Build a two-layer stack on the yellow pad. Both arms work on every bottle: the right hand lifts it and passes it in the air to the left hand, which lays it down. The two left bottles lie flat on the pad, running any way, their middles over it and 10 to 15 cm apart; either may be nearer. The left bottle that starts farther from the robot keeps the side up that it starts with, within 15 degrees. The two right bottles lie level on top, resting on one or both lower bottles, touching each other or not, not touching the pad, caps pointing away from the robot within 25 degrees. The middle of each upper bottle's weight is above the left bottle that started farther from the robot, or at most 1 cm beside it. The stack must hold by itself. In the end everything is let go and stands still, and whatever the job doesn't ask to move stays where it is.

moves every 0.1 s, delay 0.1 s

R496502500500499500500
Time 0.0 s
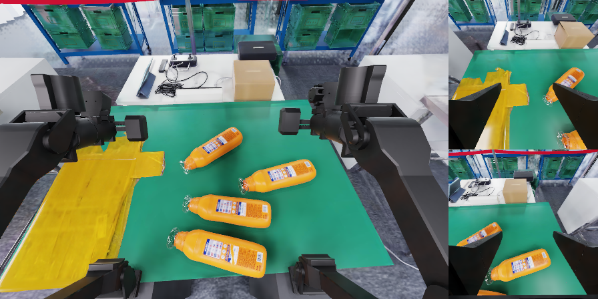C554 R558585339502560580600500497087 L431590338500565576600499501087

R486507498498495500500
R471514496496490500500
R457520491495485499500
R446526485494481498500
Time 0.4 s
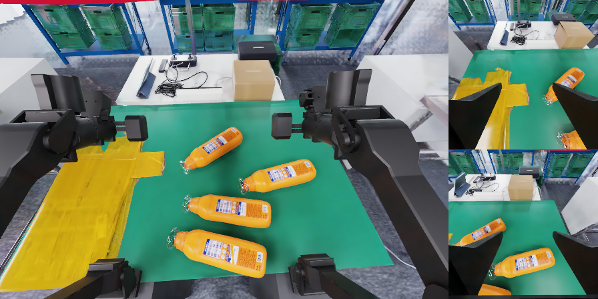C554 R551589338496563577600499506086 L431590338500565576600499501086

R439531478492478498500
R434535469491475497500
R432537459491472496500
R435538450491470495500
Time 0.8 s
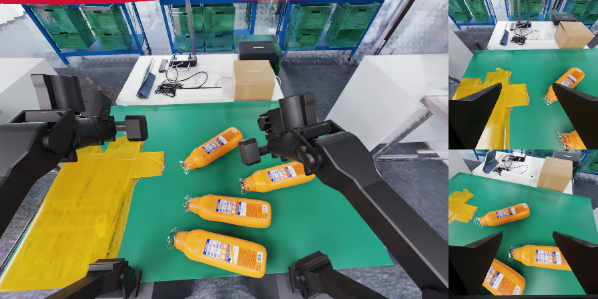C554 R526601328475572565593498538086 L431590338500565576600499501086

R440539442491470494500
R448539436492470494500
R457538432493470493500
R468536432494471493500
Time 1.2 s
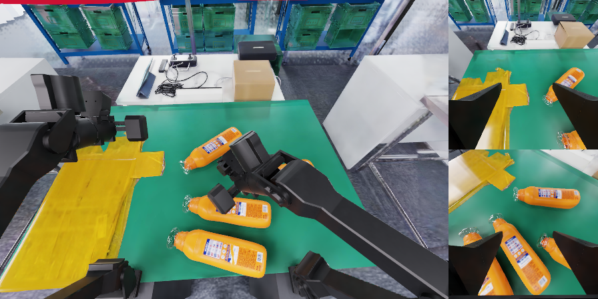C554 R503617305459581541569498573086 L431590338500565576600499501086

R477534435494473493500
R486529440495475493500
R493524447496479493500
R497519457498482495500
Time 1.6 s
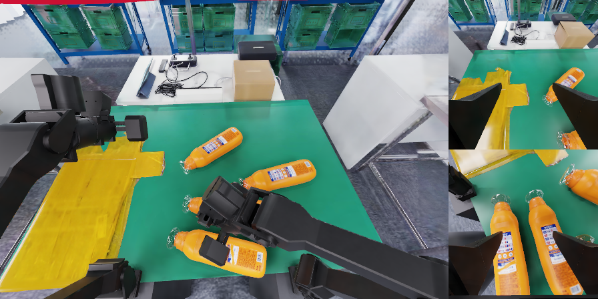C554 R494630280456588519538499593086 L431590338500565576600499501086

R499514469498487497500
R501509482499492498500
R500503493500497499500
hold
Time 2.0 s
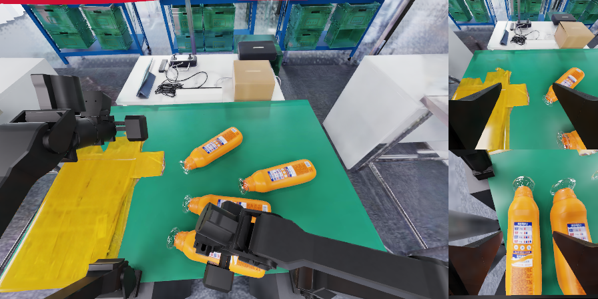C554 R494635269458590510523500597086 L431590338500565576600499501086

hold
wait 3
R498505499
R497511500
R497515499
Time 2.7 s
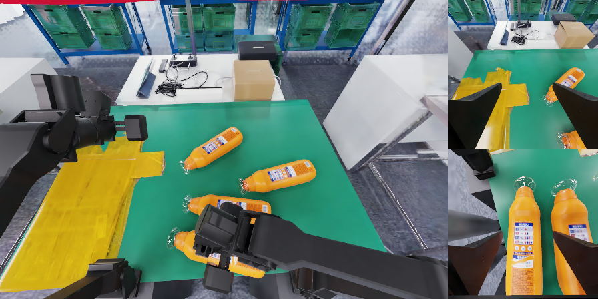C554 R493636269458590510522500598086 L431590338500565576600499501086

R498510500
R498511500
R496513500
R496515499
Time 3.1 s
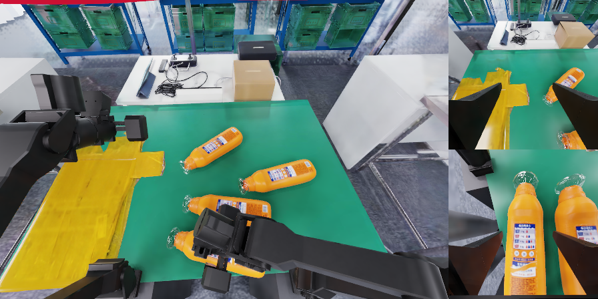C554 R492641269458590510522500598086 L431590338500565576600499501086

R497510499
R498510500
R498513500
R497515501
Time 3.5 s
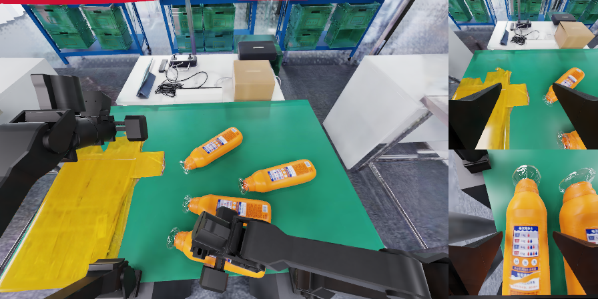C554 R491645269458590510522500598086 L431590338500565576600499501086

R497514501
R497511501
R498508500
R499505500
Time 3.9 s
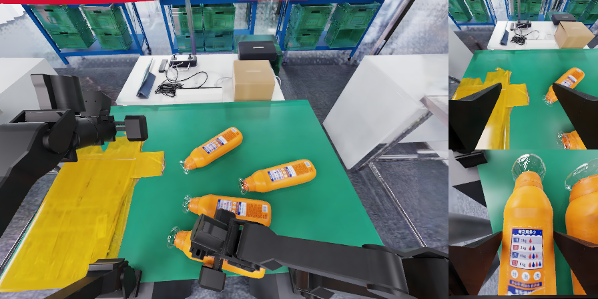C554 R489650269458590510522500598086 L431590338500565576600499501086

R500502500
hold
R501501500500501500460
R500501500500501500460
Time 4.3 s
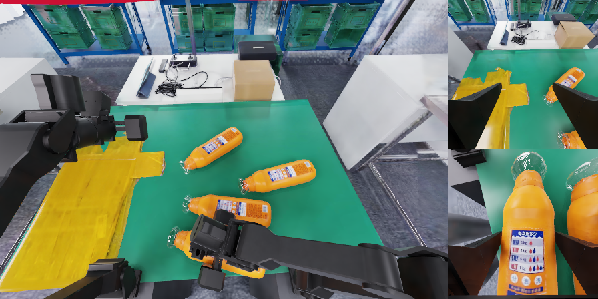C554 R489651269458590510522500598083 L431590338500565576600499501086

R500501500500500500460
R501501500500500500460
R501501500500500499460
R500500500500501500460
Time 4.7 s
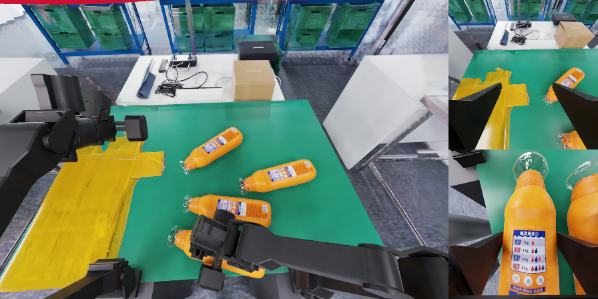C554 R489651269458590510523500597079 L431590338500565576600499501086

R500494500
R500489500
R499483500
R498483500
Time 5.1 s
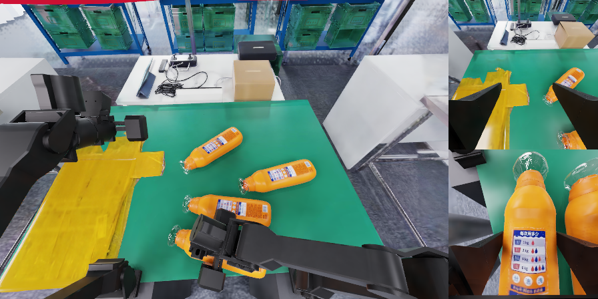C554 R489649269458590510523500597079 L431590338500565576600499501086

R498483500
R499483500
R499485500
R499491500
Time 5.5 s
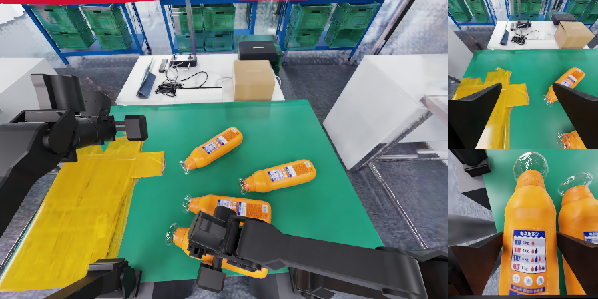C554 R489643269458590510523500597079 L431590338500565576600499501086

R499497500
hold
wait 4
R497497504
R492491515503502499490
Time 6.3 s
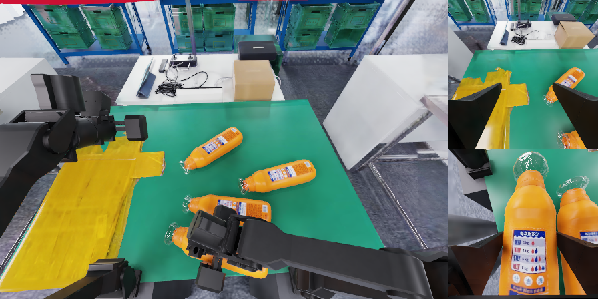C554 R489641269458590510523500597079 L431590338500565576600499501086

R484483530507504498490
R479476543511506498490
R477472555513508497490
R478472563514509496490
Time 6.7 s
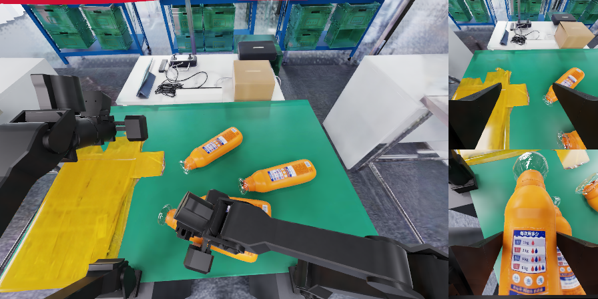C554 R482634282461589523530489595079 L431590338500565576600499501086

R481471567515509495490
R486473567514509494490
R491476563512509493490
R495481555510508494490
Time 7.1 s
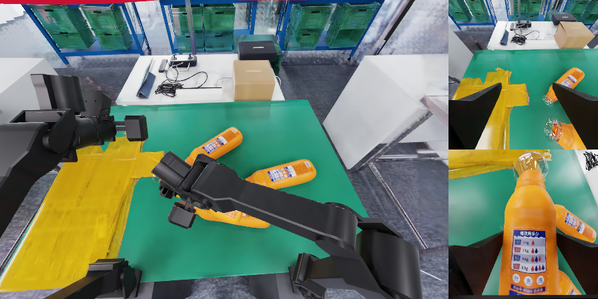C554 R476623308472586544540469586079 L431590338500565576600499501086

R498486542508506495490
R499492525505504497490
R500497510
hold
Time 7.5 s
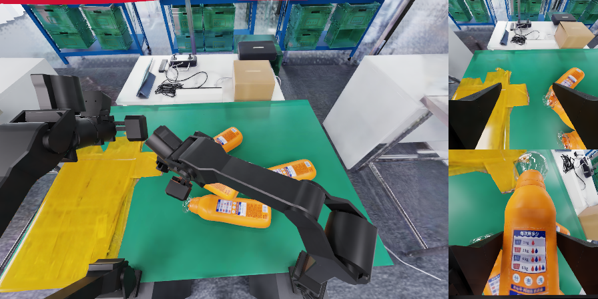C554 R475619323481582554544458580079 L431590338500565576600499501086

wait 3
L501501500500500499500
L503504500498499496500
L506508500495497491500
L510511501493495486500
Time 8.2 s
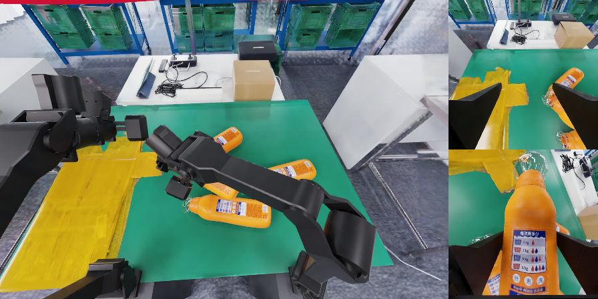C554 R475619323481582554544458580079 L431591338501566575600496502086

L513515500490493483500
L515518499488491481500
L516518498486489479500
L518519497484488478500
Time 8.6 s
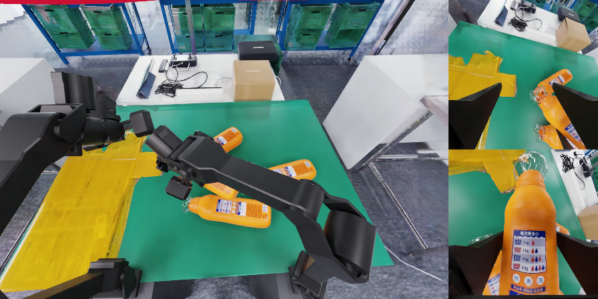C554 R475619323481582554544458580079 L436597338509575566595475516086

L519519496483486478500
L519518495482485478500
L519517494481484479500
L519516493480484481500
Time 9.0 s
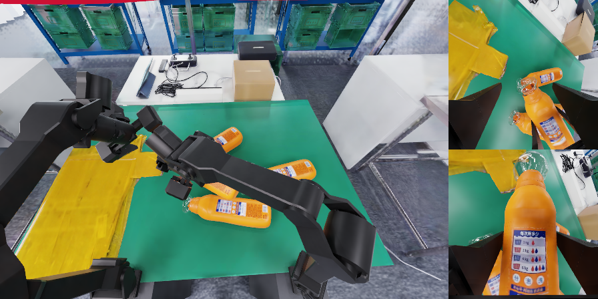C554 R475619323481582554544458580079 L444604336521584549579456542086

L517515493481484483500
L516512493482485485500
L513510494484487488500
L510508495487489491500
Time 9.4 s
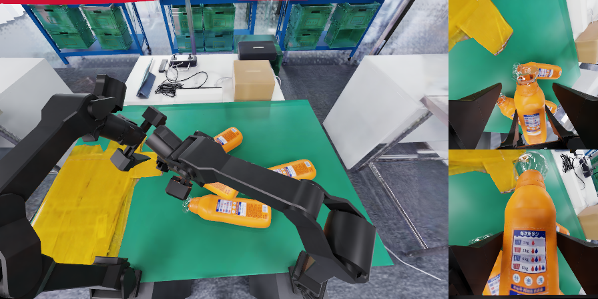C554 R475619323481582554544458580079 L450610333531589533557455569086

L508505496490492493500
L505503497494495496500
L502501498497498498500
L501500500
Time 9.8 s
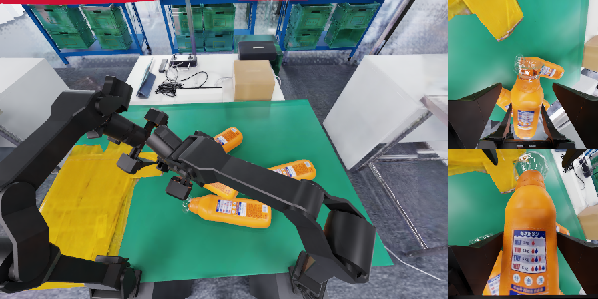C554 R475619323481582554544458580079 L453611332535590525546460580086

hold
hold
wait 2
L504510505
L512531513501500501500
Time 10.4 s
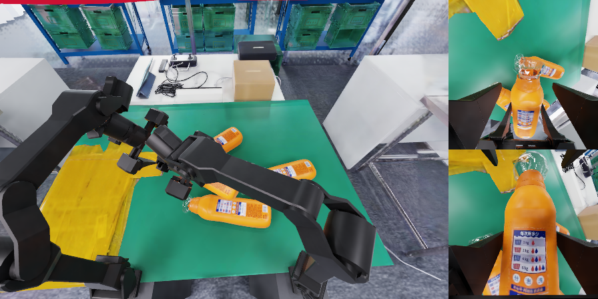C554 R475619323481582554544458580079 L453612332535590525545460580086

L513538514
L507522507
L501505502
hold
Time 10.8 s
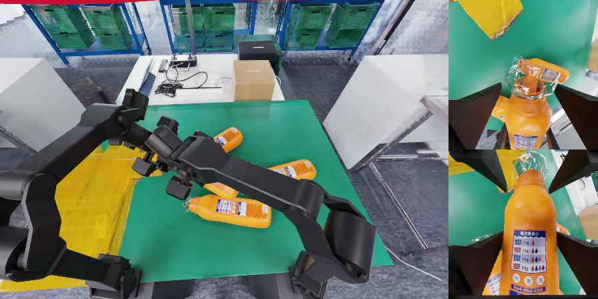C554 R475619323481582554544458580079 L457622336534591525546460580086

hold
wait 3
L500500500500500501460
L500500500500501501460
L500500500500500500460
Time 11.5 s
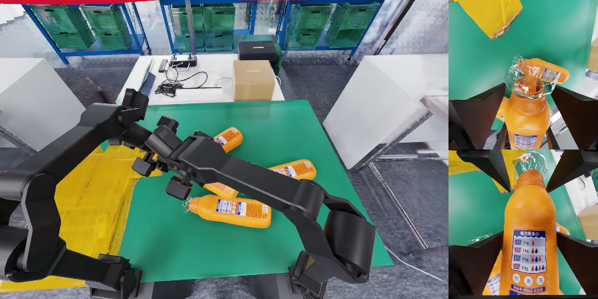C554 R475619323481582554544458580079 L457622336534591525546461579062

L499500500500500500460
L499501500500500500460
L500500500500500500460
L500500500500500500460
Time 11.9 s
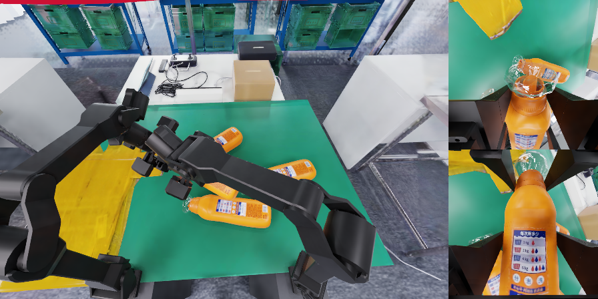C554 R475619323481582554544458580079 L457622335534591525546461579048

R500500500500500500514
R500500499500500500508
R500499500500500500508
hold
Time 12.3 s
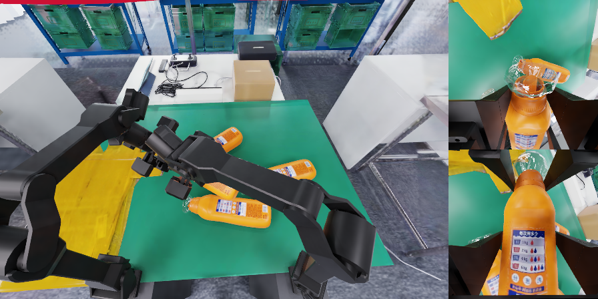C554 R475619323481582554544458579085 L457622335534591525547461579048

R500500500
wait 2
R502489492
R507467478
R509461474
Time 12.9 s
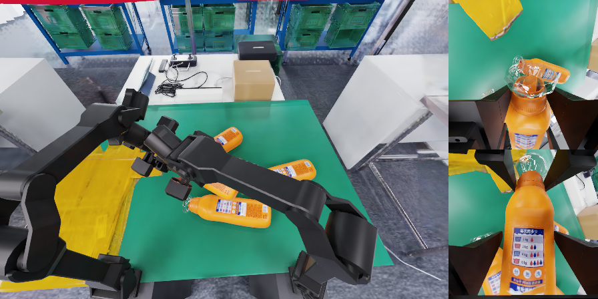C554 R475616321482583553543458580086 L457622335534591525547461579048

R506476485
R503495496
hold
hold
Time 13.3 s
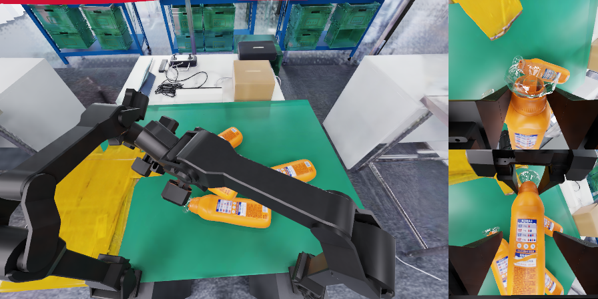C554 R477607316481582554544458580086 L457622336534591525547461579048

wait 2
L497501500
L488503502499498501490
L475506504499496503490
L463508504498494504490
L451510503497492505490
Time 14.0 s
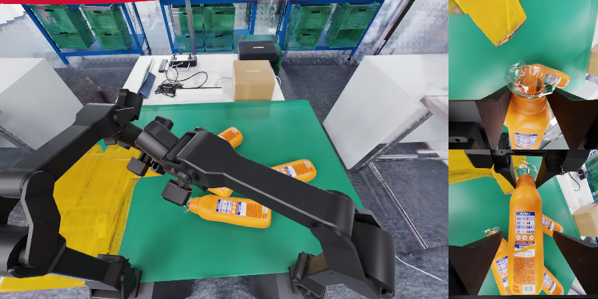C554 R477607316481582554544458580086 L450623337531592526544462581048

L441513501496491505490
L432514496496490506490
L427515489495488505490
L422516481494487505490
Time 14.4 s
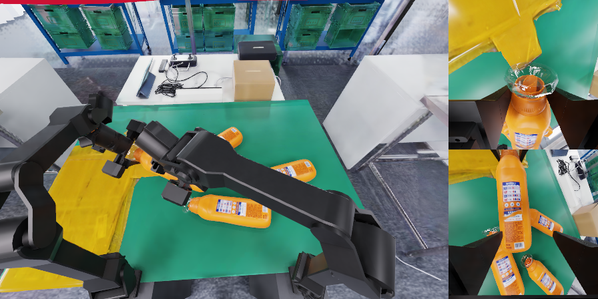C554 R477607316481582554544458580086 L426628336521595525535469588048

L420517472492487504490
L420517463491487504490
L424517455491487503490
L429516447492487501490
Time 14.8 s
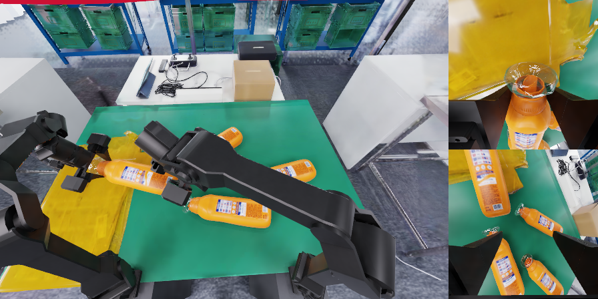C554 R477607316481582554544458580086 L394635325512598518520480596048

L436516439492487499490
L444515434492488498490
L453514433492489498490
L463513434493489497490
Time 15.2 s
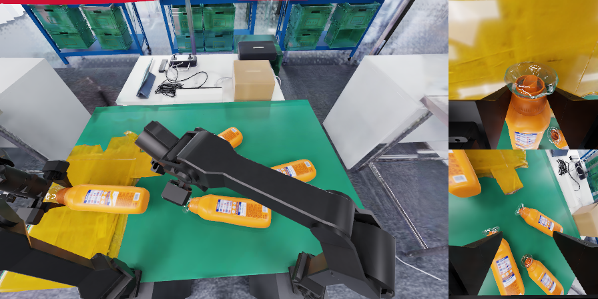C554 R477607316481582554544458580086 L369641301511599509502490600048

L471511436494490496490
L479510438495491495490
L486509444496492495490
L491507453497493496490
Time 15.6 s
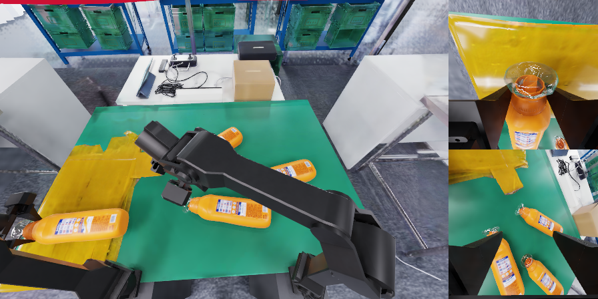C554 R477607316481582554544458580086 L358645276515599504488498599048

L495506462498495497490
L498504472499496497490
L500503483499498498490
L501501493
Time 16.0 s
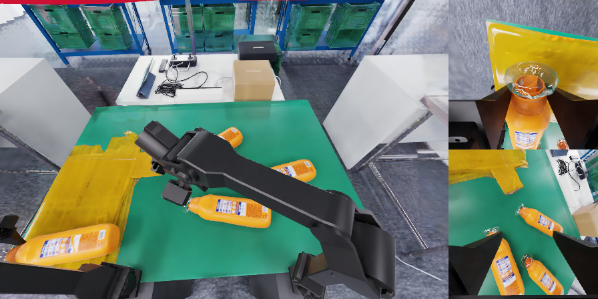C554 R477607316481582554544458580086 L355647262519598503481501598048

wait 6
R500501501500499499500
R499503503499497498500
R499505507498495497500
R498508509497492495500
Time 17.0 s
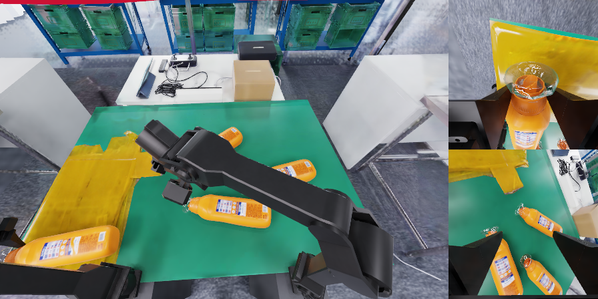C554 R477608317482583553541458581086 L356647261520598503481501598048

R497511513496490493500
R497512516495488493500
R497514517494486493500
R498516519494484493500
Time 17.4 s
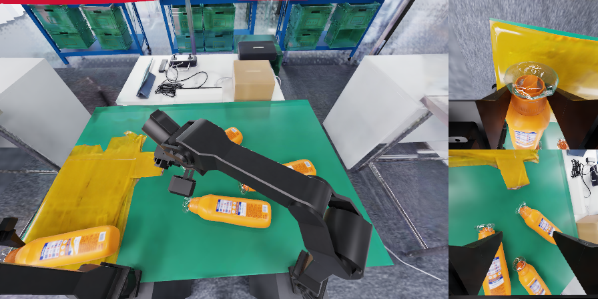C554 R476612322482587545525460588086 L356647261520598503481501598048

R500518521494482493500
R501519523493481494500
R502519525493480495500
R502519525493479497500
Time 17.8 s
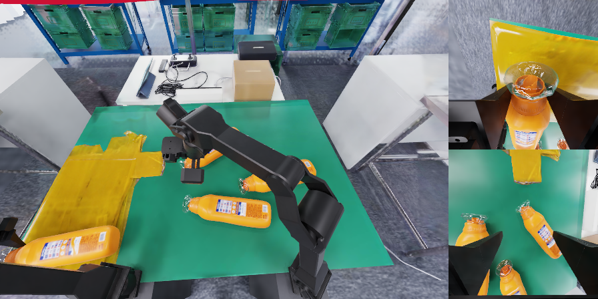C554 R477620331481593532499467594086 L356647261520598503481501598048

R504520525494480498500
R506521524494480499500
R507521524495480501500
R508520523496480502500
